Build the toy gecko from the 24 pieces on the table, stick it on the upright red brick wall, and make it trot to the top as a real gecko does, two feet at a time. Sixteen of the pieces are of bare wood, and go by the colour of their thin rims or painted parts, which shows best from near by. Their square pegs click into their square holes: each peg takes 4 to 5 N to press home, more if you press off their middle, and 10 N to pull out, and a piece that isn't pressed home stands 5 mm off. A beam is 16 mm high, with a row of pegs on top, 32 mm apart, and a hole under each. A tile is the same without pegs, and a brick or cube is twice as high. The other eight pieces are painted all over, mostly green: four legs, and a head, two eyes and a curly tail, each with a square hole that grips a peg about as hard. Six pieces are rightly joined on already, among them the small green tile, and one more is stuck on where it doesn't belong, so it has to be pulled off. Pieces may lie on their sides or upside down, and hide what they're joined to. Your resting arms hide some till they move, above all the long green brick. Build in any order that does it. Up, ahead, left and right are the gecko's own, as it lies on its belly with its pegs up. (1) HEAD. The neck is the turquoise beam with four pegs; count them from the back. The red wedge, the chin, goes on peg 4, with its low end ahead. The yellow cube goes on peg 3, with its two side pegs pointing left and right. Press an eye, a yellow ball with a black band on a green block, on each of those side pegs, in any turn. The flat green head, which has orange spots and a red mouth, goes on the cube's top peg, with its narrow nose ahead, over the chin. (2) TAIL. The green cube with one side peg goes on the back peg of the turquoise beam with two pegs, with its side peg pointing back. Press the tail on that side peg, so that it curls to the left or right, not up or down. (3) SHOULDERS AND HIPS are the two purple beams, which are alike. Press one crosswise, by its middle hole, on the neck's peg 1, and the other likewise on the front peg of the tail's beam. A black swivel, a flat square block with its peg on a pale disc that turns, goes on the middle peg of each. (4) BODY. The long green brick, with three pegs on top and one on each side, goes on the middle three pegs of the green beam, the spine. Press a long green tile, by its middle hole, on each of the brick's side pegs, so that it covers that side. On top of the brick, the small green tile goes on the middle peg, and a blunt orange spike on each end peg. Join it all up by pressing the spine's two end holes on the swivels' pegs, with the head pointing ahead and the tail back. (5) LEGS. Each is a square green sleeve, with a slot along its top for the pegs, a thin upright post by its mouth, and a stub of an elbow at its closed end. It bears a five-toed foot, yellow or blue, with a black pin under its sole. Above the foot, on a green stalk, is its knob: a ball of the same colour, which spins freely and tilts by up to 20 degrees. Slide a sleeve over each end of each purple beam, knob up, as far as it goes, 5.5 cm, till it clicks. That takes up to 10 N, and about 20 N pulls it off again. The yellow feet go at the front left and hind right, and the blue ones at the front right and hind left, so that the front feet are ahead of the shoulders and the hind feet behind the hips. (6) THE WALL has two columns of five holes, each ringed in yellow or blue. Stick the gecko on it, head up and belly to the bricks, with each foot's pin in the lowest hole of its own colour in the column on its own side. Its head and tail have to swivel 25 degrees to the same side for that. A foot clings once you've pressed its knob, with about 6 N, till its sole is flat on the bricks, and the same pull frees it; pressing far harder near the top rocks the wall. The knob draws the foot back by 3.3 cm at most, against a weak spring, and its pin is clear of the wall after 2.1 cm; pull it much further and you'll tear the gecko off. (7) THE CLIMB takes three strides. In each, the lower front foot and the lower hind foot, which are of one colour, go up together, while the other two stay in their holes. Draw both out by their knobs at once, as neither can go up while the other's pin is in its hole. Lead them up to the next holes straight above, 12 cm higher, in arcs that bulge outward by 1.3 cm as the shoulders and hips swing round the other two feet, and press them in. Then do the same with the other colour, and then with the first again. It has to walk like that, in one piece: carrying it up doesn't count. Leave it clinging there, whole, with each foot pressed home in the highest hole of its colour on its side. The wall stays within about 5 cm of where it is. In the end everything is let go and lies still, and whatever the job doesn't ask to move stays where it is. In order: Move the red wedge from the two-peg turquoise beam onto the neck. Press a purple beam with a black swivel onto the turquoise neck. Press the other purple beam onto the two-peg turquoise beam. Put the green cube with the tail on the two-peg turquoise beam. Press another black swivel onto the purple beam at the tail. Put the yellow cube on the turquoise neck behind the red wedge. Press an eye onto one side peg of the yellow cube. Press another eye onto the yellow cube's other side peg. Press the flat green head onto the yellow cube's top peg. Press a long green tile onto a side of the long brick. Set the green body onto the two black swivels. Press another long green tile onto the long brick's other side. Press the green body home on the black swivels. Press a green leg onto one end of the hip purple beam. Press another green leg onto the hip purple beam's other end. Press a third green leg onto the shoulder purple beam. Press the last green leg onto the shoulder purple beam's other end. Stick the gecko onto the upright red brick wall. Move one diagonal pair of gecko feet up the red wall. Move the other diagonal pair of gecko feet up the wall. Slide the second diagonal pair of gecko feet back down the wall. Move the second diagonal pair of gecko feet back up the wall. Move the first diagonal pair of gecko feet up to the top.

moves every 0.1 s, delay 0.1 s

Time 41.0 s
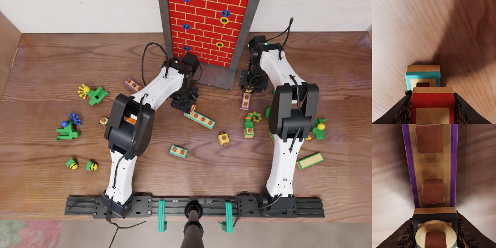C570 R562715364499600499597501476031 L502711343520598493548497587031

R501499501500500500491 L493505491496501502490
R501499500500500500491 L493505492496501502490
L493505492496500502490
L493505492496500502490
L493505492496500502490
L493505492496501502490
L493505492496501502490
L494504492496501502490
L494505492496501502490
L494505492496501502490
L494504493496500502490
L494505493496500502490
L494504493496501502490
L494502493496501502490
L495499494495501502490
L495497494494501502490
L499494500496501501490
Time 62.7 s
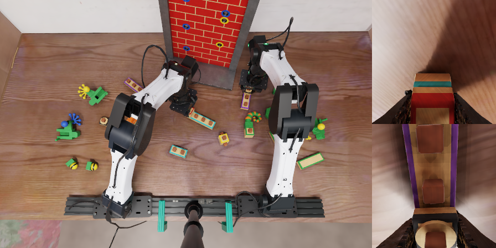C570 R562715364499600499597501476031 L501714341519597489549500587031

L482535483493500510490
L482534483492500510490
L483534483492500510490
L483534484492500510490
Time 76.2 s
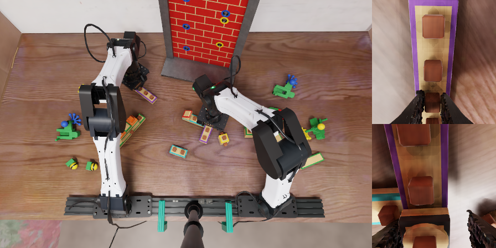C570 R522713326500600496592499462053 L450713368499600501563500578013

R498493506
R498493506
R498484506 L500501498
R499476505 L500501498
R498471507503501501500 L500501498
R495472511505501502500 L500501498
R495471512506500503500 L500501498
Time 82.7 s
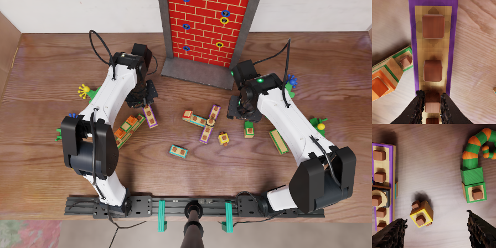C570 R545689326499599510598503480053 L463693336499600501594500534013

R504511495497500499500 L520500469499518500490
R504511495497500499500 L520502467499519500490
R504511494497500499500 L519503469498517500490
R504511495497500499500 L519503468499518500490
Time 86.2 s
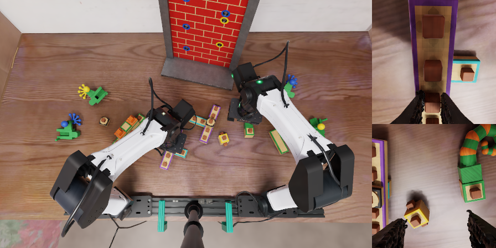C570 R546692325500600508598502480053 L485704303501600502594500467013

hold
hold
L506503502499501498490
L510504504500501496490
L511504504500501496490
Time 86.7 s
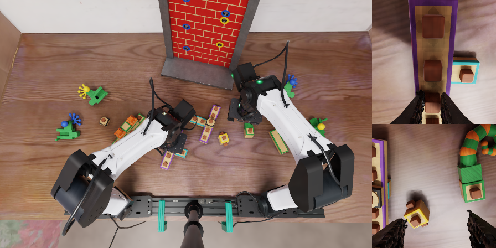C570 R546692325500600508598502480053 L486704304501600503594500467013

L507504500498501498490
L504506497497501500490
L503506498497501500490
L502505498
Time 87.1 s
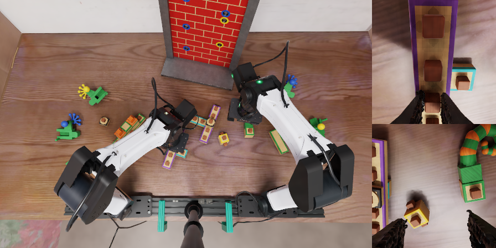C570 R546692325500600508598502480053 L487706304502600502594499466013

L502506498497500500490
L501507497497500501490
L500508497496500501490
L500508497496500502490
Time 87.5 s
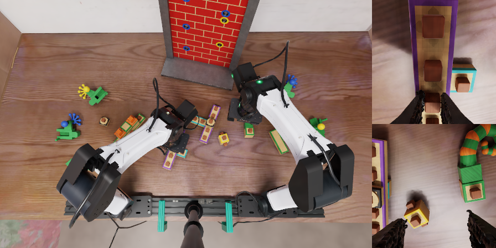C570 R546692325500600508598502480053 L487707304501600500594499466013

L500505498
L501503499
L501502499
L501502499
L501502499
L501502499
L501502499
hold
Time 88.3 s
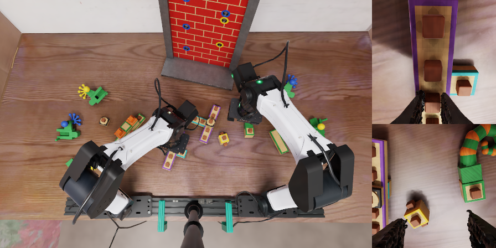C570 R546692325500600508598502480053 L487709304500600498594499466013

hold
hold
hold
L501500499501500499490
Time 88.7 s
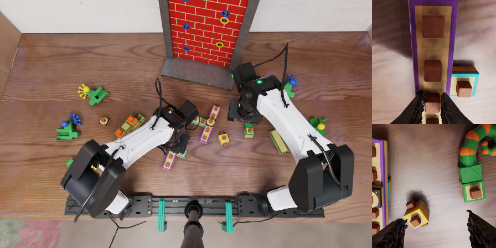C570 R546692325500600508598502480053 L487709304500600498594500466013

L500500499
L499500498502500499490
L498500498503500499490
L496504495502500500490
L493508492500500502490
L490511490498500503490
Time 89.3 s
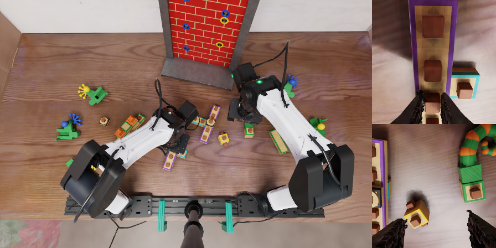C570 R546692325500600508598502480053 L487709304500600498594499466013

L488515487497500505490
L488515487497500505490
L488515487497500505490
L488516487496500505490
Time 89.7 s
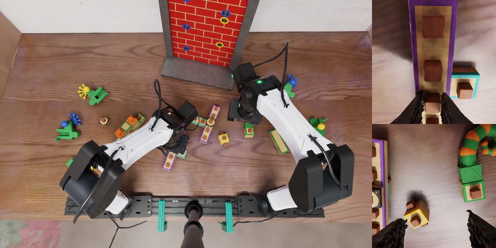C570 R546692325500600508598502480053 L487709303501600499594499466013

L491512490498500504490
L493508493499500503490
L496504496500500501490
L498500498502500500490
L498500498
L498500498
L498500498
L498500498
L498500498
L498500499
L498500499
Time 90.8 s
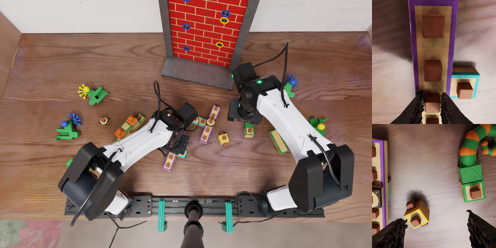C570 R546692325500600508598502480053 L487709303501600500594499467013

L498500499
L498500499
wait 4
R503500499500493500500 L499500500500500500523
R506500498499485500500 L499500500500500500523
R508500496499478500500 L500500501500500500516
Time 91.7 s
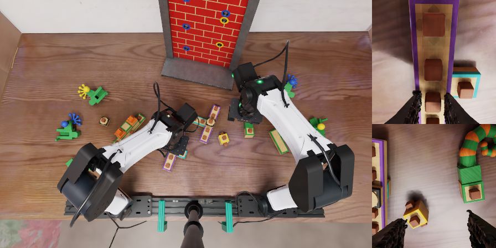C570 R546692325500600508598501482053 L487710302501600500594499467026

R507499495498474500500 L502498503
R506499493498473500500 L502482503
R505499492498473500500 L501467503
R503499492498477500500 L505463508503500498500
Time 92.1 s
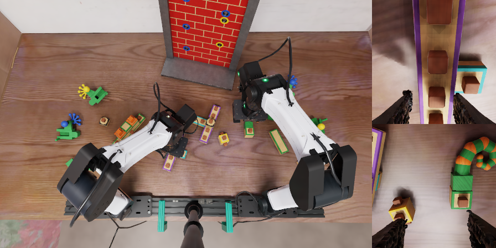C570 R550692325499600507600500507053 L483709299496600494594502467034

R503499492498479501500 L500461522507500494519
R503498492498480501500 L487466525506500495519
R503498492498480501500 L475467526504500497508
R501498492498485501500 L485473524505501496500
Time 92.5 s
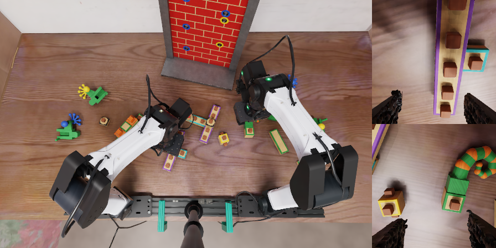C570 R551692325499600506597500524053 L480701301498600496595501468053

R501498493498485501482 L483478525506503496500
R502497493499484501482 L476481525505503497500
R503497494499482501492 L467480528505502497500
R501497494499486501500 L477481525505503497500
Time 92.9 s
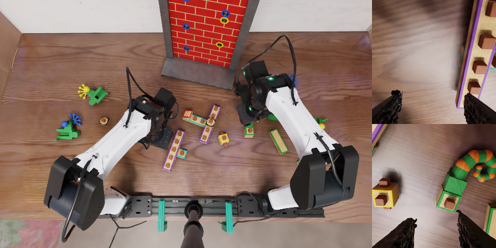C570 R552692324498600504593500538036 L471698306499600496596500470053

R501497494499485501500 L476482525506504498500
R501497495499484502500 L472484527506504498500
R502496495499482502500 L464484529505503498500
R501496495499486502500 L474485525505504499500
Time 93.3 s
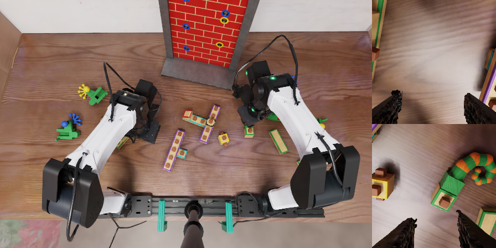C570 R554692323498600502585500552036 L460695311500600497596499472053

R500496495499485501500 L473488525505505499500
R500496496499484501500 L469491525504504500500
R501496496499482501500 L461492528503503500500
R501497497499486502500 L471492523502504500500
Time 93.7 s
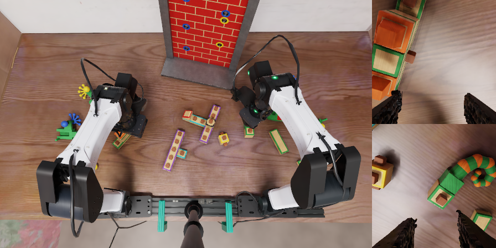C570 R555692323498600501578501562036 L451694315500600498596500472053

R501498497499485502500 L470493524503504500500
R501498496499484502500 L466494525503504500500
R500498496498482501500 L459495527503503500500
R499498496498486501500 L469495523502504500500
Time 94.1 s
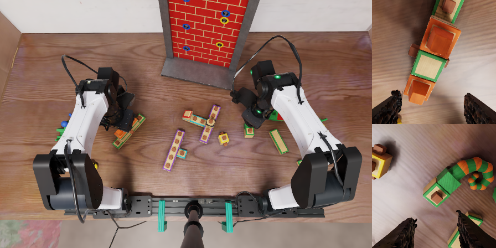C570 R556691322498600500567501574036 L439695320500600498596499472053

R500499497498485501500 L469497523503504500500
R501500496498484501500 L466498525503503500500
R502501495498483501500 L458500527503502501500
R501500496498486501500 L467499524504503501500
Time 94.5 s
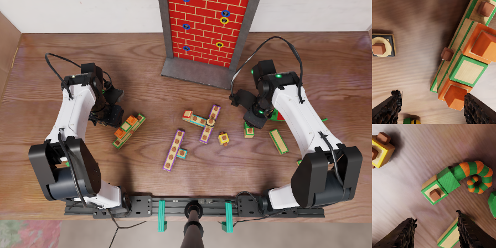C570 R557691322498600499557501582036 L431696324501600496596498472053

R501501495497484501500 L468503524504503501500
R501501495497482501500 L466507525504503501500
R502501496498482501500 L465509525503502501500
R502501496498480501500 L474513519503502501500
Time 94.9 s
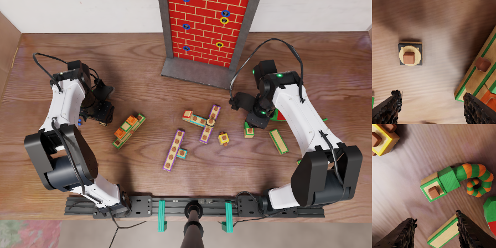C570 R558691322499600498542503591036 L420700329501600496596498472053

R502502496498480501500 L483514516504502501500
R501502495497481501500 L489514512503502501500
R501502495497486500500 L492512505
R501503495497483500500 L494510501
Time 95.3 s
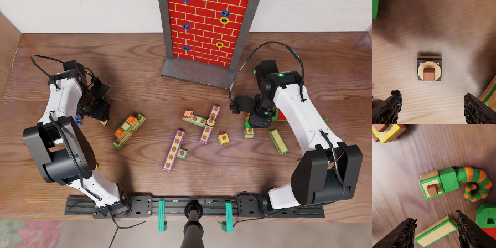C570 R558692322499600497528503596036 L418703333499600500595501470053

R502504496497479500500 L493505501
R502507496498482500500 L493504502
R502509496498487500500 L493503502
R502511494497492499500 L493503502
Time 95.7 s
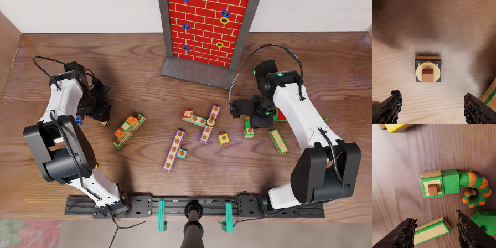C570 R559693322499600496512504599036 L418704332500600500595500470053

R502514492497494499500 L493503502
R502516490496495499500 L493503502
R501516488495496499500 L493503502
R501513489495497499500 L495503502
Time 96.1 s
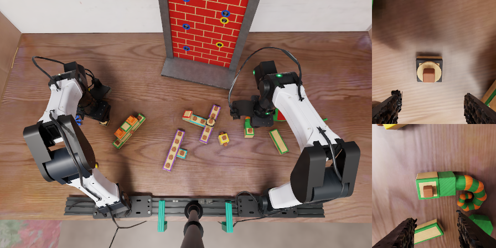C570 R559694323499600497506503600036 L417705332500600499595500470053

R501511489496498500500 L497501503
R501510489496499500500 L498499503
R501509489496499500500 L498499503
R501508489496499500500 L498499503
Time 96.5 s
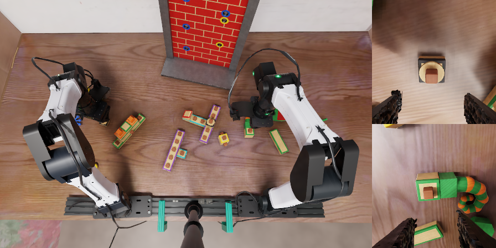C570 R559695323500600497505503600036 L416705332500600499595500469053

R501508489496499500500 L498499503
R500508489496499500500 L498499503
R500508489496499500500 L498498503
R501508489496499500500 L499498503
R501508489496499500500 L499498503
R500507490496500500500 L499498503
R500507490496500500500 L499498503
R500507490496500500500 L499498503
R500507490496500500500 L499498503
R501517490496499499500 L500508503
R502525491497498499500 L500516504
R502525491497498499500 L502518500
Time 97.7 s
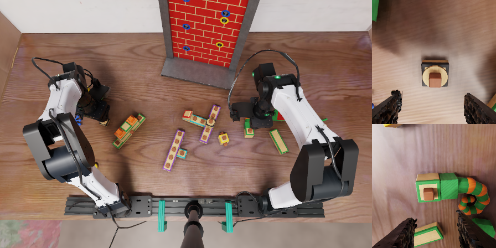C570 R559698322500600497504503600036 L416706334499600502595501469053

R502522490496498499500 L504520492497500498500
R502519491497498499500 L504519491497500498500
R502518491497498499500 L504518491497500498500
R502516490497499500500 L505516491497500498500
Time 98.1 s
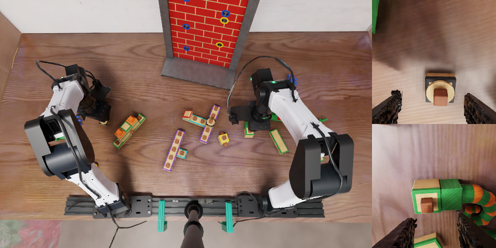C570 R559703322500600497503503600036 L415711335499600503595502469053

R501513491497499500500 L505513491497500498500
R501512491497499500500 L505512492497500499500
R501513491497499500500 L504513492
R501514491497499500500 L505515492497500499500
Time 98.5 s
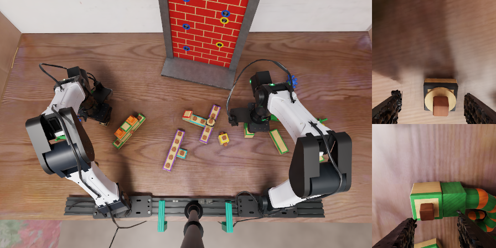C570 R560706322500600497503503600036 L415714335499600502595502469053

R501513491496499500500 L505513491497500498500
R501509491496499500500 L505510491497500498500
R500507492497500500500 L505507492
R500506492 L504506492
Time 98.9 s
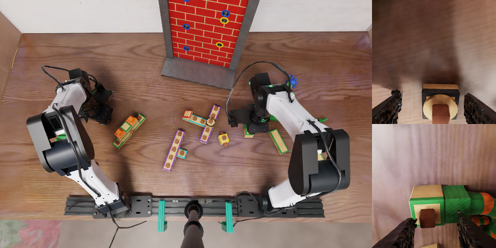C570 R560708322500600496502504600036 L415716335499600502595502469053

R500505492 L505506492
R500505491 L505506492
R500505492 L504506492
R500505492 L504506492
R500505492 L505506492
R500505492 L505506492
R500505492 L505505492
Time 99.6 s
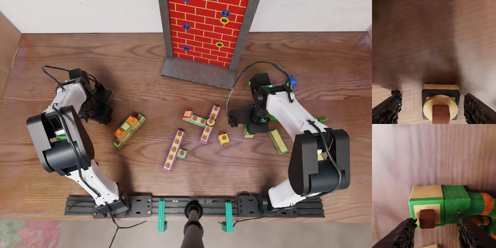C570 R560709321500600496502504600036 L415716335499600502595502469053

R500503494 L505505492
R500502496 L504505492
R500501498 L505505492
L505505492
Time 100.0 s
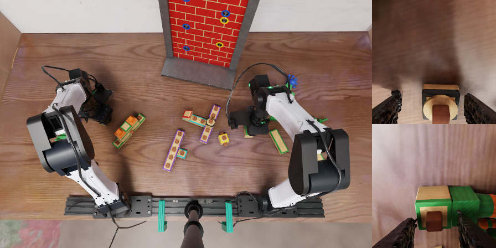C570 R560710320500600494502506600036 L415716335499600502595502469053

L504505492
L504505492
R499500499500500500471 L505506491
R499500499500500500471 L506508490
R499500499500500500488 L507508488
R500500499500500500495 L507508488
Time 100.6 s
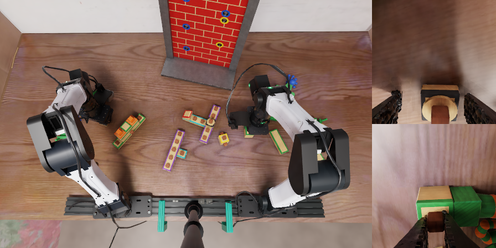C570 R560710320500600494502506600013 L415717334499600502595501469053

R499485499500500500495 L507505490
R499470499500500500495 L506503492
R498465502 L506502494
R492463513508507500490 L506502494
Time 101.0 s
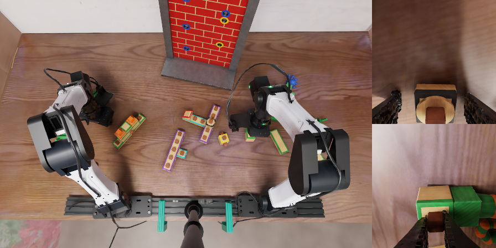C570 R560707316501599488503512599013 L416718333499600501595501469053

R487465511508515500490 L505501494
R481469505506522500490 L505501494
R476472504506526500490 L506501494
R472474502507528500490 L506501494
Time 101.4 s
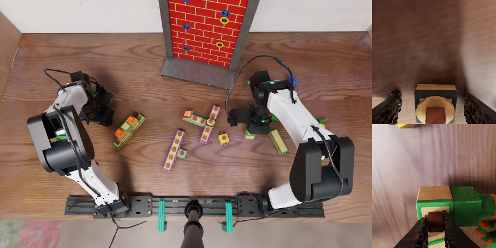C570 R557700316501599489519510598013 L416718333499600501595501469053

R470474501507530500490 L505501494
R468475499506530501490 L505501494
R467476499506531501490 L505501494
R466477498506532501490 L505501494
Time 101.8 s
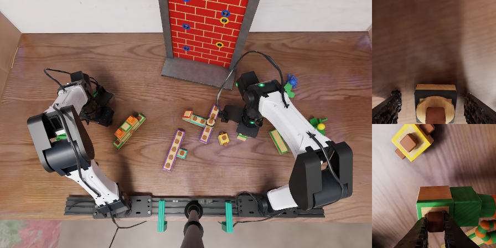C570 R549697313502600490540508591013 L416718333499600501595501469053

R464477498506532502490 L506502494
R464478497507532502490 L505501494
R464479496506532502490 L505501494
R463479495506532502490 L505501494
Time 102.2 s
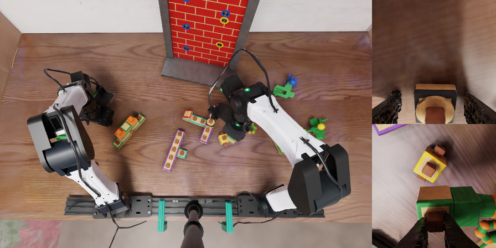C570 R540694310502600492564505577013 L416718333499600501595501469053

R463480496506532502490 L505501494
R463481495505533502490 L504501494
R463483495505533502490 L504501495
R463486495504533502490 L503501496
